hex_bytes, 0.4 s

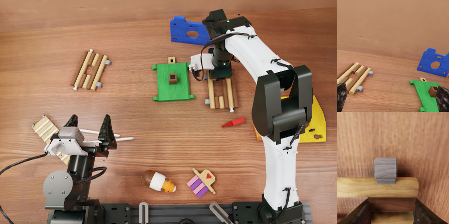R 136 761 399, 0 100 2, -3 -2 100, 40. L -219 585 186, 8 3 100, 98 -18 -7, 91. Camera 786, -4 94 33, 100 4 0

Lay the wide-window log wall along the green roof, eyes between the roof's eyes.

80C7FA7FB800800800FFF800800800800800800000
